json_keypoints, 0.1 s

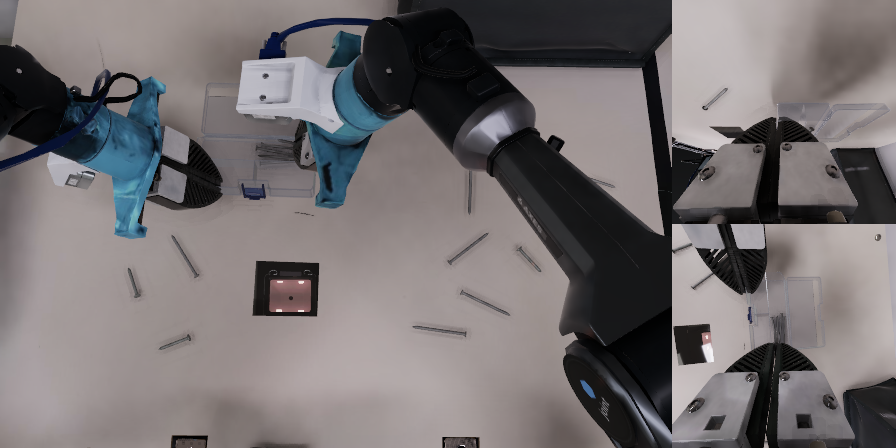R 384 12 66, 11 39 -92, 99 -10 8, 2. L 349 122 27, -3 -52 -85, 100 -4 -1, 2. Camera 119 -29 692, 27 1 -96, 0 -100 -1
{"right": {"points": [370.7, -34.4, 176.3, 372.9, 13.1, 65.5, 395.0, 10.9, 67.3]}, "left": {"points": [353.3, 185.2, 129.5, 360.4, 122.0, 27.1, 338.5, 122.9, 27.5]}}

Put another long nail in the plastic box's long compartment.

{"right": {"points": [368.4, -22.8, 186.0, 373.7, 29.0, 77.4, 393.5, 27.2, 79.3]}, "left": {"points": [353.3, 185.2, 129.5, 359.3, 122.1, 27.1, 339.4, 122.9, 27.4]}}
